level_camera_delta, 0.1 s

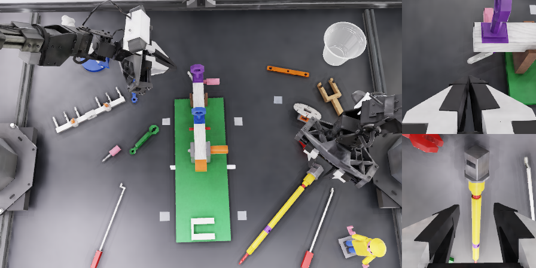R 232 727 139, -14 97 -19, 75 -3 -67, 31. L -79 731 374, 82 58 2, 4 -1 -100, 0. Camera 800, -1 96 29, 100 1 0

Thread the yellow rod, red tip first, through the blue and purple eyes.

R500502499500500500501 L500500500500500500500
